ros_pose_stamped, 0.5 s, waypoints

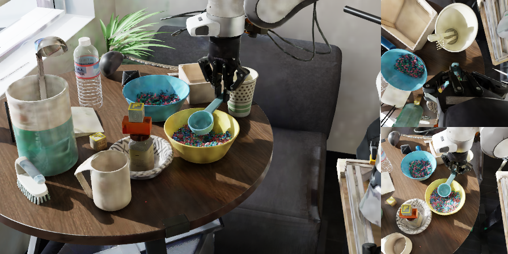R 445 -15 97, 1 0 -100, -88 47 -1, 21. Camera 361 1142 730, 12 -84 -53, -99 -14 0
pose: {position: {x: 0.4451, y: -0.0146, z: 0.0972}, orientation: {x: -0.515, y: 0.857, z: -0.004, w: 0.004}}
gripper: {position: 0.0210}

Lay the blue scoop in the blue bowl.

pose: {position: {x: 0.4815, y: -0.0419, z: 0.1688}, orientation: {x: -0.387, y: 0.922, z: -0.001, w: 0.001}}
gripper: {position: 0.0000}
